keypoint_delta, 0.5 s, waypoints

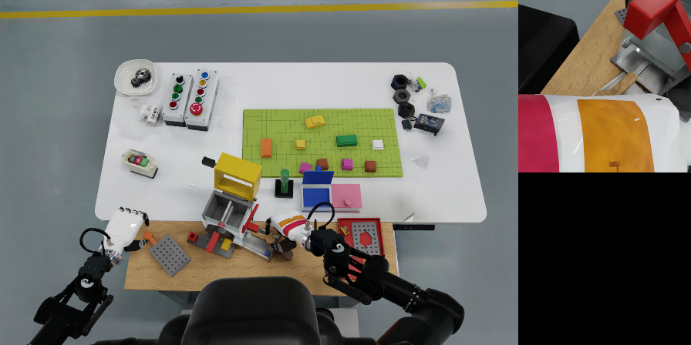R 12 1123 299, -70 65 -28, -39 -3 92, 25, tips -71 112 181, -80 167 200, -69 120 145, -87 120 134, -108 124 127. L -345 1160 330, 41 91 7, 3 -9 100, 40, tips -1 137 172, 4 199 183, 17 144 132, 32 153 122, 53 161 116. Camera 1207, -1 91 41, 100 2 0

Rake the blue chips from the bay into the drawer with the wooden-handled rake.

R548505481494499511505500487t500500500 L500500500500500505500501495t500500500i500500500r500500500
